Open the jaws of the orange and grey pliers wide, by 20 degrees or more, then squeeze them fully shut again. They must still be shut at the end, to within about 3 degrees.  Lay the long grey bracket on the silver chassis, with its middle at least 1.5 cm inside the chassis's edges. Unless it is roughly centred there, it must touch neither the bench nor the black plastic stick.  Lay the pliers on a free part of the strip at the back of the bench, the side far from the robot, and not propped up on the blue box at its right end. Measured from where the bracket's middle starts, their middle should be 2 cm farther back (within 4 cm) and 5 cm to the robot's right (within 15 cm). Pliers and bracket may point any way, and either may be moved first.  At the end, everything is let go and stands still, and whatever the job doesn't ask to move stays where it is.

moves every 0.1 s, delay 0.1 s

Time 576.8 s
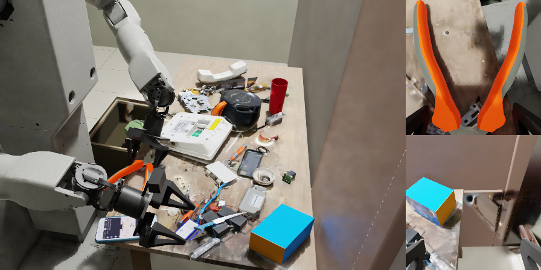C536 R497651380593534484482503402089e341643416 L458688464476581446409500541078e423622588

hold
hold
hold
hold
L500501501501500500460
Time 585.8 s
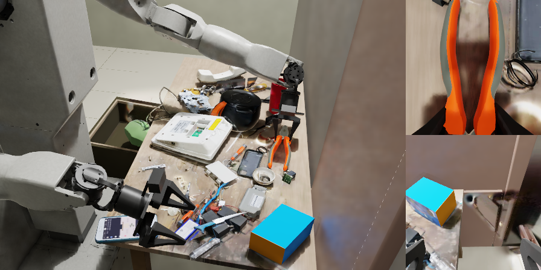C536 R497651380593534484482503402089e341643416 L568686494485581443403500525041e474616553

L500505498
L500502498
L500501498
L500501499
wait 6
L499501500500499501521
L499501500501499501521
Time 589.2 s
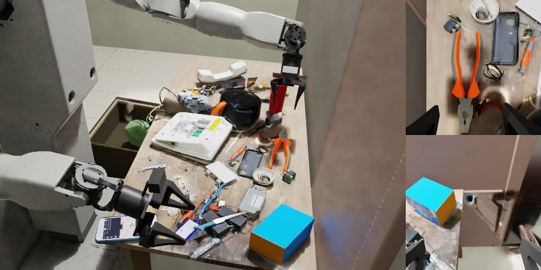C536 R497651380593534484482503402089e341643416 L566654501487581443403502525060e472608569

L496499503e500495506
L497502501e500496504
L499501501
hold
L501498500
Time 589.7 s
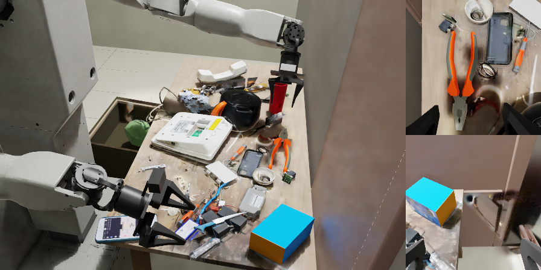C536 R497651380593534484482503402089e341643416 L564655501485581443403500525060e471607571

hold
hold
hold
hold
hold
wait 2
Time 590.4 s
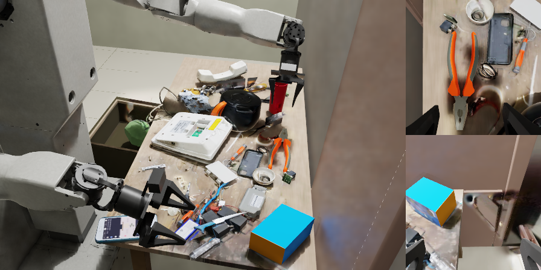C536 R497651380593534484482503402089e341643416 L565655501485581443403500525060e471607570

hold
hold
hold
hold
hold
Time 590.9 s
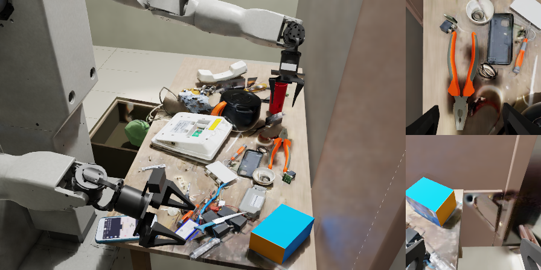C536 R497651380593534484482503402089e341643416 L565655501485581443403500525060e471607570

hold
hold
hold
hold
hold
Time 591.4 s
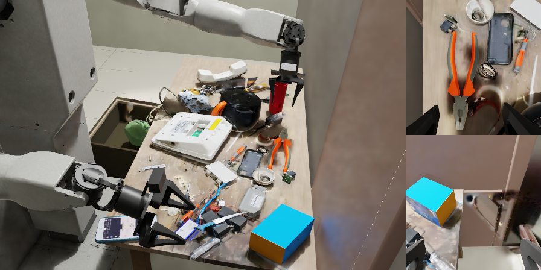C536 R497651380593534484482503402089e341643416 L565655501485581443403500525060e471607570

done
